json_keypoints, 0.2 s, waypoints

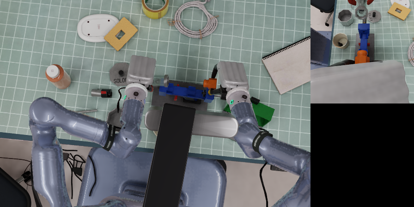R 436 -134 230, -8 51 -85, 100 2 -8, 31, tips -13 69 146, -28 114 143, -27 76 81, -46 82 80, -64 89 75. L 427 55 211, -1 -38 -93, 100 3 -2, 31, tips 13 69 143, 28 116 141, 26 80 79, 43 82 74, 61 89 69. Camera 141 7 1386, 18 2 -98, 13 -99 0
{"right": {"points": [445.5, -195.9, 332.3, 410.5, -134.8, 231.9, 461.2, -133.6, 227.8], "thumb": [-12.8, 69.0, 145.9], "index": [-28.1, 114.1, 143.2], "middle": [-27.2, 76.3, 81.2], "ring": [-45.8, 82.5, 79.5], "little": [-63.5, 88.9, 74.8]}, "left": {"points": [428.3, 100.5, 321.8, 453.1, 55.9, 210.2, 401.8, 54.4, 211.2], "thumb": [13.0, 68.6, 142.6], "index": [28.2, 116.3, 141.0], "middle": [26.0, 79.6, 78.9], "ring": [43.3, 81.6, 74.3], "little": [61.2, 89.2, 69.3]}}

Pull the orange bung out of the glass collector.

{"right": {"points": [445.3, -212.8, 332.2, 425.4, -151.3, 230.5, 445.4, -150.8, 228.9], "thumb": [-12.8, 68.9, 146.0]}, "left": {"points": [428.2, 100.6, 321.7, 437.5, 55.6, 210.4, 417.5, 55.0, 210.8], "thumb": [13.0, 68.4, 142.7], "index": [28.2, 116.1, 140.9]}}
